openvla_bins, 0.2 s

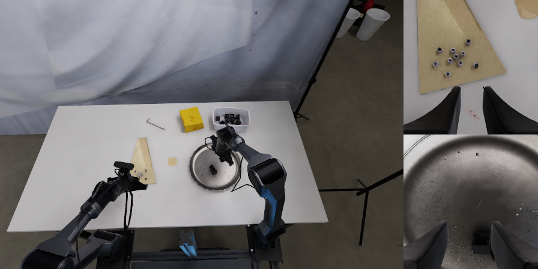R 89 103 1060, -4 46 89, 52 76 -38, 42. L -292 199 954, 11 5 99, 98 16 -11, 21. Camera 1026, 0 -53 -85

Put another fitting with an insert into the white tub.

126 132 126 126 128 126 107 128 128 128 128 127 127 55
